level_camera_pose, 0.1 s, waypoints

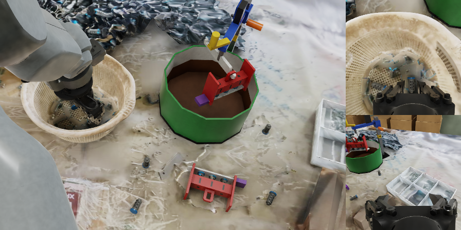R 631 634 345, -36 59 72, 90 1 43, 89. L -69 836 547, 17 97 18, 72 0 -69, 28. Camera 851, 12 82 56, 99 -14 0
R658658336464559572590501543089 L483709387517597518572500431028

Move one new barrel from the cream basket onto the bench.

L483709387517597518572500431000
